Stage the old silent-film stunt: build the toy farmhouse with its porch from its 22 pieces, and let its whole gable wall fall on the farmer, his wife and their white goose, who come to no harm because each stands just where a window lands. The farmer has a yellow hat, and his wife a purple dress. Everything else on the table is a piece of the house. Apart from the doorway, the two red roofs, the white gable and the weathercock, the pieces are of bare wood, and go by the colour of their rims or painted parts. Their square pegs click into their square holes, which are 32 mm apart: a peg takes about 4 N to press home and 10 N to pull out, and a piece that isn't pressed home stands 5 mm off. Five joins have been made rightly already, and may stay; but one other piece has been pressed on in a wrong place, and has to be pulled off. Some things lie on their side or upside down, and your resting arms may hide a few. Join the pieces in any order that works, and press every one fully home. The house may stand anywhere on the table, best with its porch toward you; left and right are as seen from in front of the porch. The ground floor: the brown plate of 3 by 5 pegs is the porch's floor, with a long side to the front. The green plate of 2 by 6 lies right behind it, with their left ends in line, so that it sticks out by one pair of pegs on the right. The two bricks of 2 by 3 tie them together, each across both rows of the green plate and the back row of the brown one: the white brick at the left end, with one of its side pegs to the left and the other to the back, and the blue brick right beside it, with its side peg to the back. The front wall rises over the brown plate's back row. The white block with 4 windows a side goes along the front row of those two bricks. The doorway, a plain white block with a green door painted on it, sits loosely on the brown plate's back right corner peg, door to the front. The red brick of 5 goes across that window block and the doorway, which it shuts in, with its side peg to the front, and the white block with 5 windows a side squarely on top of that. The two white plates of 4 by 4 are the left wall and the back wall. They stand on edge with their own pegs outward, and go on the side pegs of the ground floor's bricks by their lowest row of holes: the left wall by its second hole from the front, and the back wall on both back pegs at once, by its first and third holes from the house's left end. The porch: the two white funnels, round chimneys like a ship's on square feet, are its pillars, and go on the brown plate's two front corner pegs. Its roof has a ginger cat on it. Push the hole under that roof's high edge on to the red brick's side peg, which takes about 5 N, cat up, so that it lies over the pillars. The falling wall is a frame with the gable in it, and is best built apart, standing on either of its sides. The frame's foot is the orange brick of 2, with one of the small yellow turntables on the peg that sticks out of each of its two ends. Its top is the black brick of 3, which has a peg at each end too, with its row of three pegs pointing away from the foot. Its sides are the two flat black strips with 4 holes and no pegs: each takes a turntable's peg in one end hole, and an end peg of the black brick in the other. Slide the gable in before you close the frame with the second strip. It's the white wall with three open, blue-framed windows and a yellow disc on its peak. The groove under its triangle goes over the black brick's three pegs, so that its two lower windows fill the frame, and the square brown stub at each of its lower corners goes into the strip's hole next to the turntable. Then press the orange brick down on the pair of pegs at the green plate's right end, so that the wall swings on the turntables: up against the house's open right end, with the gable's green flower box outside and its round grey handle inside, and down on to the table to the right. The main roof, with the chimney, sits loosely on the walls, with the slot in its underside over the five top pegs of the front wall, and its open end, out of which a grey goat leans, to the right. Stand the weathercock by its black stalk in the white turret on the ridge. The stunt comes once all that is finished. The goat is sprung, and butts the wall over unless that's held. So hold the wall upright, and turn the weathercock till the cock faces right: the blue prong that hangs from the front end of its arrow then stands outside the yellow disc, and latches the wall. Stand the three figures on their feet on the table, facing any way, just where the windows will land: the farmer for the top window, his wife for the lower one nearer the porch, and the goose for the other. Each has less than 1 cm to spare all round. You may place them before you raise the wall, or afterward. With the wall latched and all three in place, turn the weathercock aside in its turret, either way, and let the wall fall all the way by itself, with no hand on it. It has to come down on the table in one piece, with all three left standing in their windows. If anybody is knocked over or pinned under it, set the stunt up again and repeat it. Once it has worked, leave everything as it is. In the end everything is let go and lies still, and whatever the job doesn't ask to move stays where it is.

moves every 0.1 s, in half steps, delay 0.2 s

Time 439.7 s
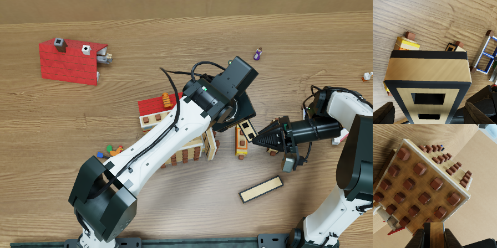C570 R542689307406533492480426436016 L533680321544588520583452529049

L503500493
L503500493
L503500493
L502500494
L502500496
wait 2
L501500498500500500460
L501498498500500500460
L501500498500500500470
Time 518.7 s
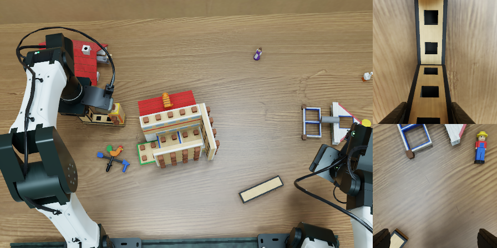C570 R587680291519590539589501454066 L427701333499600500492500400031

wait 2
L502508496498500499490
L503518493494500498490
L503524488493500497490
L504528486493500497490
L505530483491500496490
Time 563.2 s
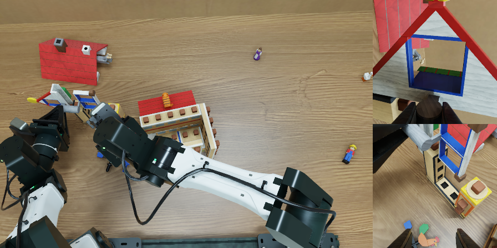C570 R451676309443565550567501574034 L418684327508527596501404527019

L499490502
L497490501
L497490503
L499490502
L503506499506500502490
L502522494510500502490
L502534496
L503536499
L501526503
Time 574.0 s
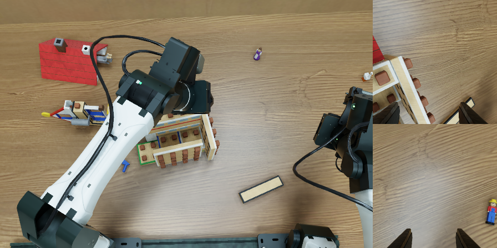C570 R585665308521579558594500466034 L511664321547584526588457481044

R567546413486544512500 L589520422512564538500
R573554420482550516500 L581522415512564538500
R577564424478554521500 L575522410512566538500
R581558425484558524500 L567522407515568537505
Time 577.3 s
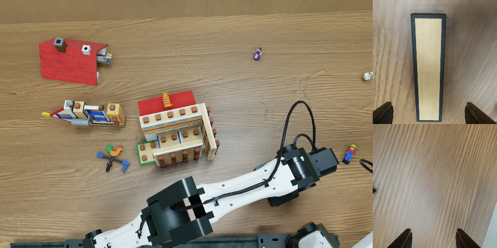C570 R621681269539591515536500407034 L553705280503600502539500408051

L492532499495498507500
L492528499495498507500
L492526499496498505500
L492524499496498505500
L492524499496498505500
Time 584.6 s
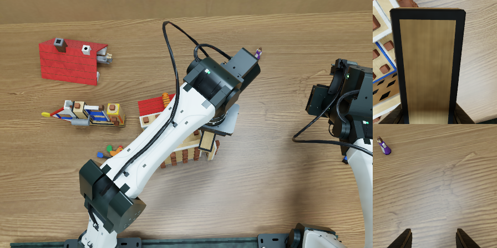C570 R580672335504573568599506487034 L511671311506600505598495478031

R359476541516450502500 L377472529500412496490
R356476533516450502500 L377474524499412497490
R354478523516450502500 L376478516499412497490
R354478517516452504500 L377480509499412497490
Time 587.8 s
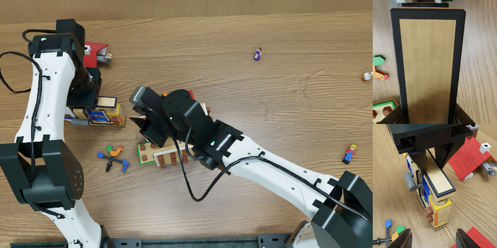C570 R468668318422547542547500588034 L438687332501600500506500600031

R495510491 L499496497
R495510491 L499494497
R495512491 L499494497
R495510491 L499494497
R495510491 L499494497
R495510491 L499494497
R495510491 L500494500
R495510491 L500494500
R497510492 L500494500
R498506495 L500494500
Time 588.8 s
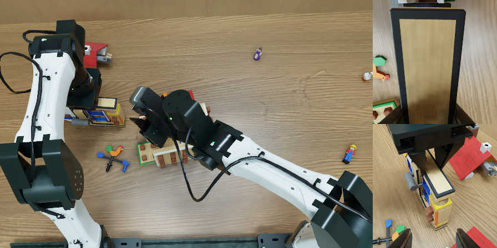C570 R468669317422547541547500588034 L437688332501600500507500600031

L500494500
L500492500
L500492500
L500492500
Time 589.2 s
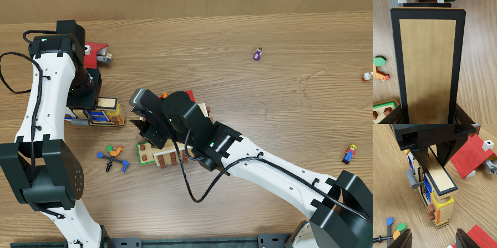C570 R468670317422548541546500589034 L437688332501600500507500600031

L500492500
L498496499503496503490
L497498497502494505490
L497498497500494504490
L496496498501494503490
L498494499503494503490
L498494499
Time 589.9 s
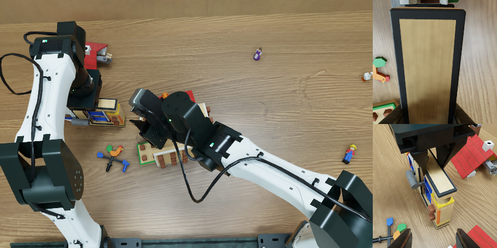C570 R468670317422548541546500589034 L437689332501600499506501600031

L498492499
L498490499
L498490499
L498490499
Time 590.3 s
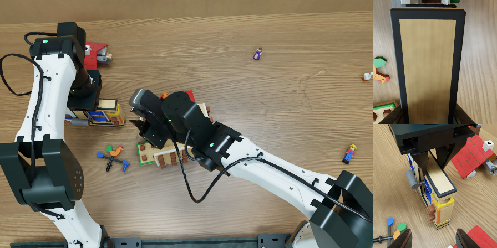C570 R468670317422548541546500589034 L437689331501600499505501600031

L498492499
L498492499
L499494502
L499496502
L499496502
L500496500
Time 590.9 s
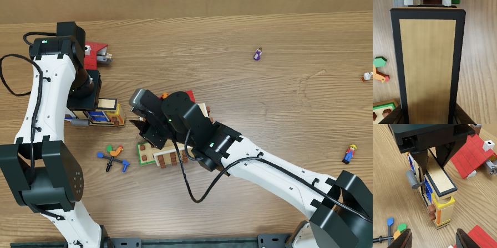C570 R468670317422548541546500589034 L437688331501600500504500600031

L500496500
L500496500
L500496500
L500496500
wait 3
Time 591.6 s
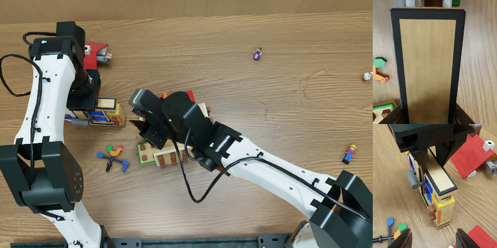C570 R468670317422548540546500589034 L437688331500600500504500600031

hold
hold
L502502501
L502504501
L502504501
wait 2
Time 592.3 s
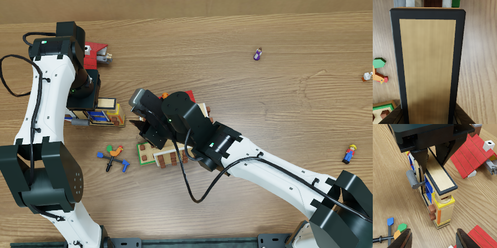C570 R468670317422548540546500589034 L437688331499600501503499600031

hold
L500504500
L500506500
L501508498
L501508498
L501508498
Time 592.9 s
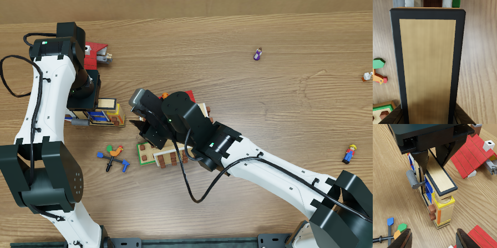C570 R468670317422548540546500589034 L437689331499600501503499600031

L501508498
L501508498
L501508498
L503508499
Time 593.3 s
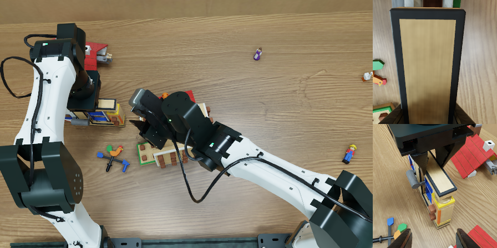C570 R468670317422548540546500589034 L436689331499600502503498600031

L503508499
L503508499
L503508499
L503508499
L503508499
L503508499
L503508499
L503506499
L503504497
L505502498
L505502498
L505502498
L503502497
L501502498
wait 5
L500506500
L500510500
L501512498
L502514496
L501514498
L501514498
L501514498
L501514498
L501514498
L501514498
L501514498
L501514498
L501514498
L501514498
L504516495494502500490
L508518492492502499490
L508518492492502499490
L509518493492502499490
L509518495492502499490
L509518495494500500490
L504518495494500500490
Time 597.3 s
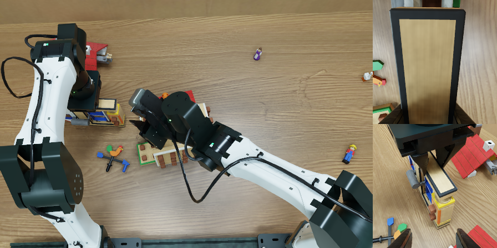C570 R468670317422548540546500589034 L437689332499600502503498600031

L499512497
L498508499497500501490
L498506504502500501490
L499508502
L498508499
L500502500
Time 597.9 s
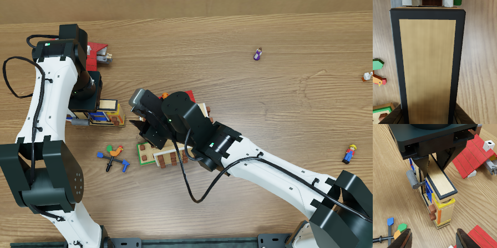C570 R468670317422548540546500589034 L437691331499600501503499600031

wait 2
L500514496496500500490
L501526492492500499490
L501530492492500499490
L503534488490500498490
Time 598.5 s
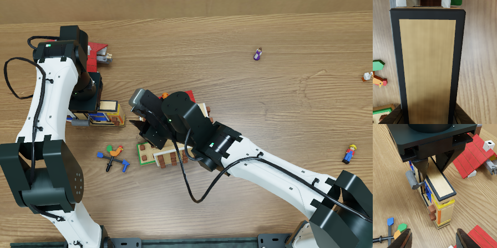C570 R468670317422548540546500589034 L437691331499600500503500600031

L502540484486500498490
L502544479484500498490
L501542481484500498490
L501546481483500499490
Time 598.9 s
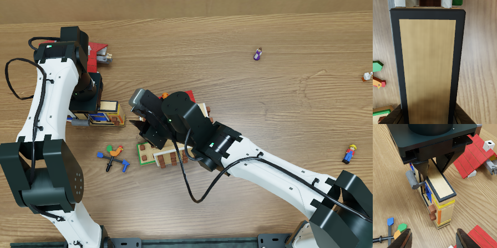C570 R468670317422548540546500589034 L437692331499600500503500600031

L502548479481500499490
L502554475479500498490
L504558476477500497490
L502556475477500497490
L502556475479500498490
L502556475478500500490
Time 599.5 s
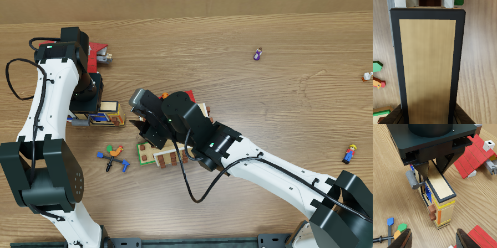C570 R468670317422548540546500589034 L437693331499600500503500600031

L502556475478500500490
L502556475478500500490
L502556475478500500490
L502556475478500500490
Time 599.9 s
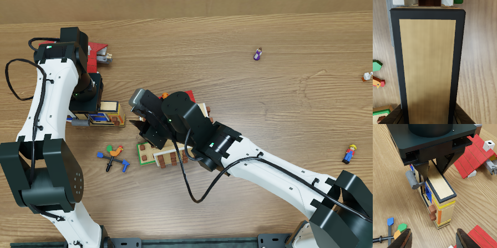C570 R468670317422548540546500589034 L437693331500600501503499600031

L502556475478500500490
L501530487489500500490
L498502499500500500490
L499504497497500501516
L500504496497500501516
L500504496497500501514
L499504497
L499504497
hold
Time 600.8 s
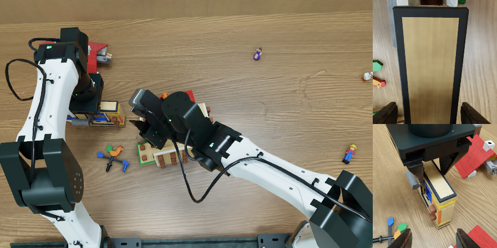C570 R468670317422548540546500589034 L437693331500600500503500600045

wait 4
R515462515502506505500 L497484507502500501500
R530424532507510509500 L495468513504500500500
R560446538501518503500 L495436517511500500500
R584460544497524501500 L497408518519500501500
R606464547496532500500 L497408512519500501500
R624478550491538496500 L497412507517502501500
R638486549489544495500 L506430485511512500500
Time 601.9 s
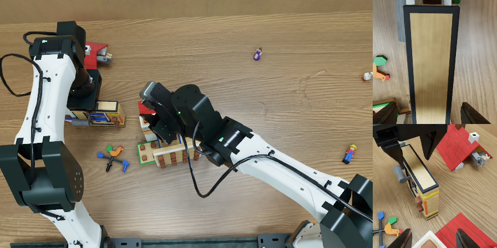C570 R476668321426551544553502585034 L437687331500600500503500600045

R641484546491546496500 L517450466506524500500
R645484537490548494500 L517464444508542501500
R646486529490548494500 L517474429510556502500
R648488521489548495500 L509482411508572506500
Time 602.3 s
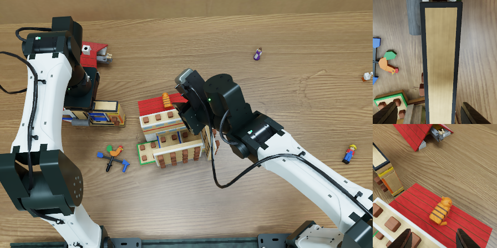C570 R497669327439559553569506572034 L438681327500600499508501600045

R649490512489550495500 L505488400509582510500
R649494502489550495500 L506500392507590509500
R646496492490550494500 L504508393505592509500
R647498481490550494500 L503518410504594506500
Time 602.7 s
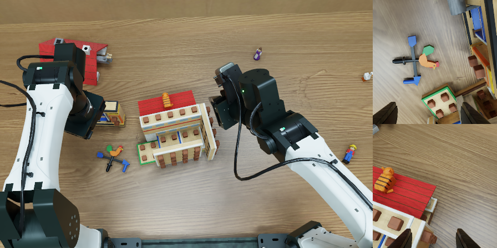C570 R520670330456567560584508553034 L440682310500600498539502592045

R644498471489552495500 L502526427504594506500
R642500462489552495500 L501532455505594504495
R639502454487554495500 L500534474503596503495
R632506443487554495500 L500542496497596503492
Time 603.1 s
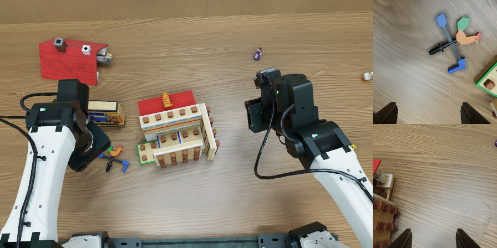C570 R542672326474575561595509529034 L442687294499600498574503567045

R629508435487554495500 L501552507493596501494
R623510424487556495500 L501552513493596501492
R616510419485556494500 L500550511493596501494
R606512408485558494500 L498542510496588500494
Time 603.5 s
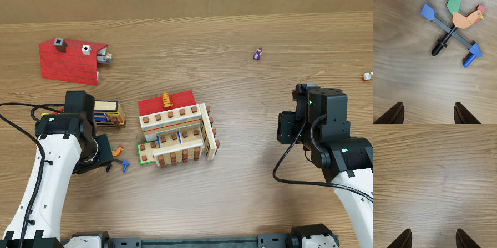C570 R563675315493582557600508501034 L442696293499600496596503528035

R599514403484558496500 L498542510498580499500
R584514409487552495500 L503538508499562497500
R571512419489546495500 L510532506500548494500
R550508437492534494500 L505520504502530494500
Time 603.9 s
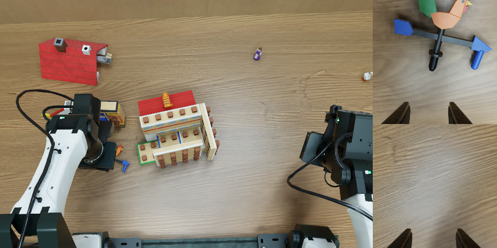C570 R578678300509588547596505472034 L442705294498600493599501489028

R538506451493526495500 L500512504502516496500
R523508477495516496500 L500504504502510496500
R514514493493508497500 L501500507503506497500
R510510498493506497500 L501498507503504497500
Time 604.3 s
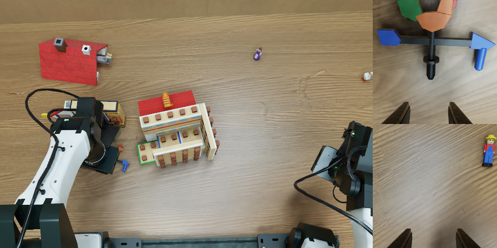C570 R585679291516590541590503457034 L442708294498600492597500475028

R510504498497506497500 L501498507503504497500
R510500496500506496500 L501498507503504497500
R510498496500504496500 L503498508
R510498496500504496500 L501498507
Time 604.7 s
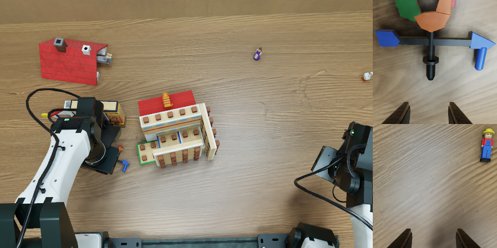C570 R585681291516591538589503455034 L442709294498600492596500473028

R510498496500504496500 L501498507
R510496496502504494500 L501498507
R510496496502504494500 L501498507
R510498496500504496500 L501498507
R510498496 L502498505
R510498496500504496500 L502498505
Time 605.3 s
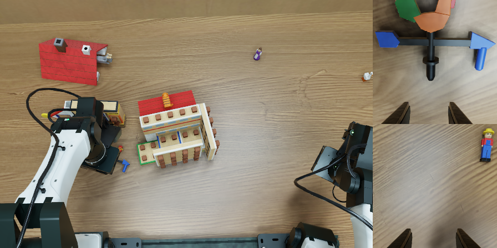C570 R585681291516591538589503455034 L442709294498600492596500472028

R510496496500504494500 L500498504
R510496496500504494500 L500498504
R510496496500504496500 L500498504
R508496497 L500498504
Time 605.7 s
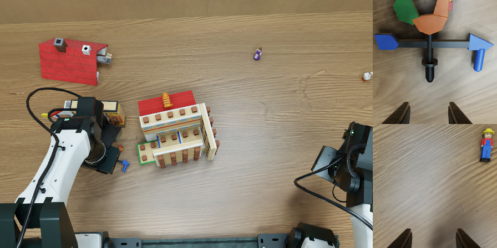C570 R585681291517591538589503455034 L443709294499600493596499472028

R508496497
R508496497
R508496497
R508496497
R508496497
R508496497
R506496496
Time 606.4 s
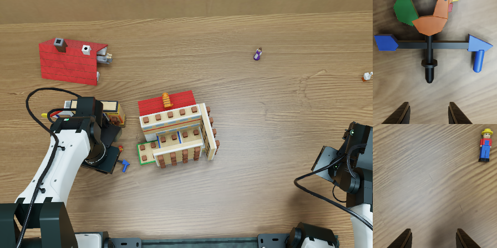C570 R586681291517591538589502455034 L443709294499600493596499472028

R505498498
R505498498
R503498499
L499504502
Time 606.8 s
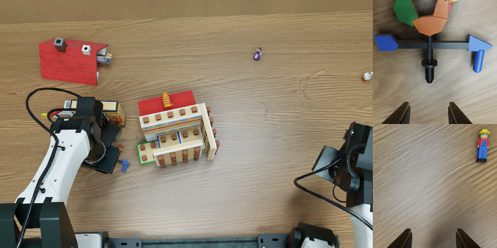C570 R586681291518591538589501454034 L443709294499600493596499472028

R503498499 L499510502
R503498499 L499526497
R503498499 L500538489
L500538480494500500500
L500534478492500499500
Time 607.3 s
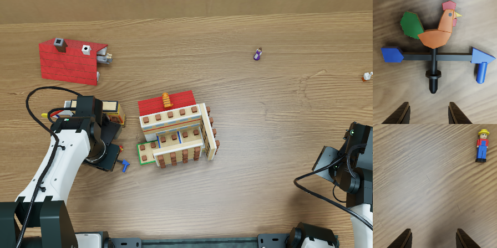C570 R586681291519591538589501454034 L442710297499600497596500472028

L501530483
L501530481494500500500
L501528481494500500500
L501524481494500500500
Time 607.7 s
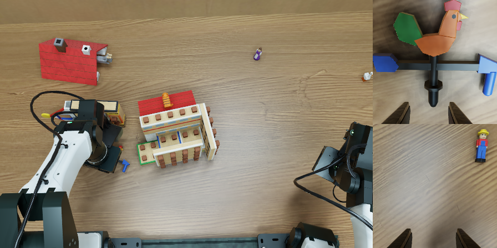C570 R586681291519591537589501454034 L442714296499600496596500472028

L501524481494500500500
L501526481
L501522481494500500500
L501516481494500500500
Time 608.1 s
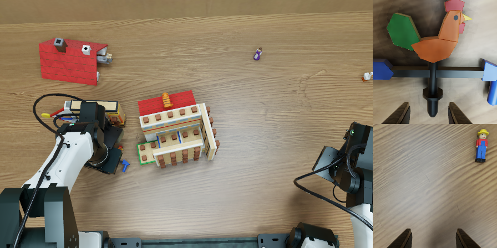C570 R586681291519591537589501454034 L442717296499600496596500472028

L501510483
L501510483
L501510483
L501510483
L500508485
L500508485
L501506487
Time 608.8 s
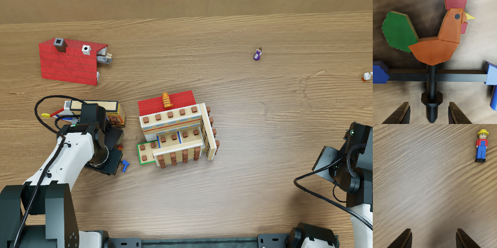C570 R586681291519591537589501454034 L442719296499600496596499472028

L501506487
L501506487
L502506490
L502504490
L502506490
L502506490
L502506490
L502504490
L502504490
L501504492
L501504492
L501504492
L501504492
L501504492
L500502494
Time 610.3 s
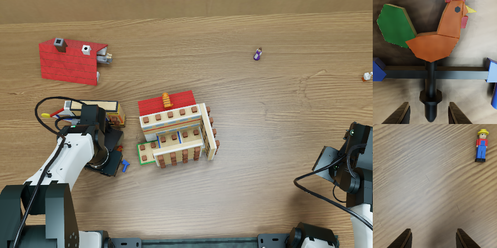C570 R586681291519591537589501454034 L442719295500600495596499473028

L502502496
hold
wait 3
L501500498500500500472
L501500498500500500472
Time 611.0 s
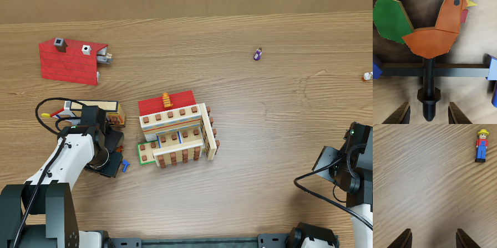C570 R586680291519591537589501454034 L442720294500600494596499473028

L500500500500500500492
L500500500500500500493
L500500500500500500493
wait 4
L499472517508500501493
L499446532515500500493
L499424539519500501493
L498406547523500501493
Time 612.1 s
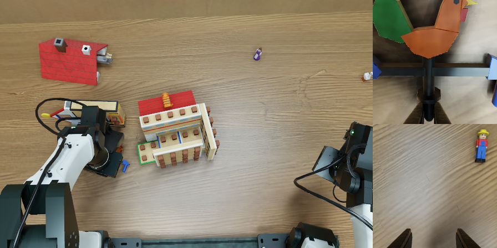C570 R586680291519591537589501454034 L442720294500600494596499473008

L497386542523500501493
L499372539523500501493
L498358540527500503493
L498350536528500501493
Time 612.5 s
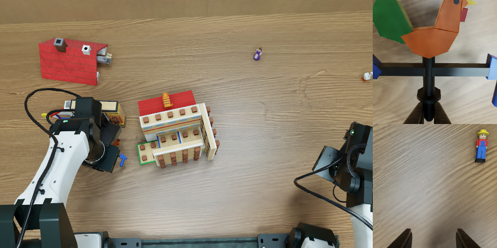C570 R586680291519591537589501454034 L442707296500600497596500473008

L497348523528502505493
L497346512529504508493
L498350499529504508493
L499356491529506508493
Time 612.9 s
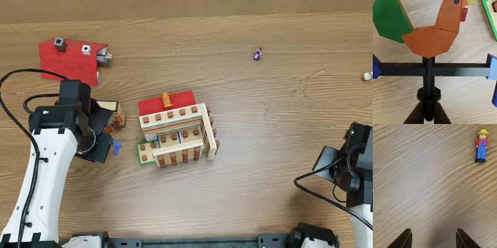C570 R586680291519591537589501454034 L442685299499600505596502473008

L510384496520518508493
L519410506513528510493
L535436519509546510493
L549452529508560512493
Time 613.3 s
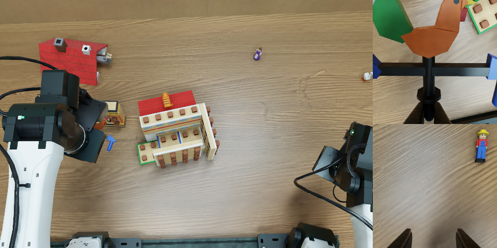C570 R586680291519591537589501454034 L443667296499599512595505470008

L564464540510572513493
L573468543514580514493
L579474539514584514493
L582474537514586514493
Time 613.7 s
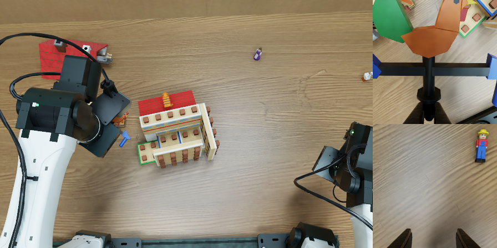C570 R586680291519591537589501454034 L454660301500599515580509440008

L586474532514586514493
L591476527514586514493
L596478520514588512493
L598480515516588513493
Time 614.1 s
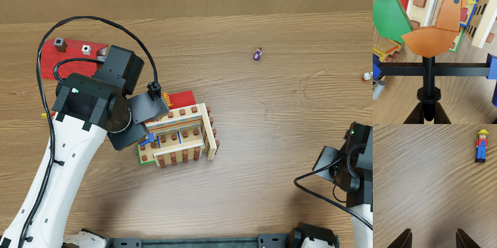C570 R586680291519591537589501454034 L469659305503599516545513411008

L601480508517588511493
L603480502517586511493
L606482495517586511493
L609484489517586511493
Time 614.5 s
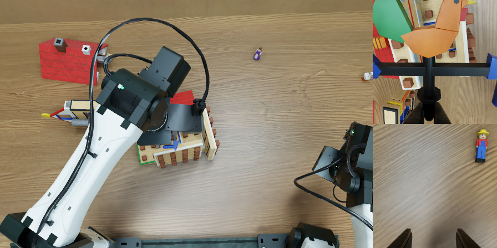C570 R586680291519591537589501454034 L486659306506598517499517401008

L609486478518586510493
L608486474518586508493
L607490467517584507493
L607494467517582507493
